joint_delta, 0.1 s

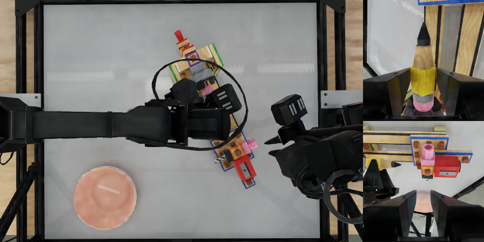R joints 12 64 64 -60 -1 -12, -57 -193 226, -12 47 -88, -92 -39 -9, 19. L joints 0 125 98 -31 -15 -111, 36 -88 115, 26 -54 -80, -34 73 -60, 32. Camera -5 -6 716, 1 1 -100, -1 -100 -1

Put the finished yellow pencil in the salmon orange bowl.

R500500500500500500499 L497507515488501498468
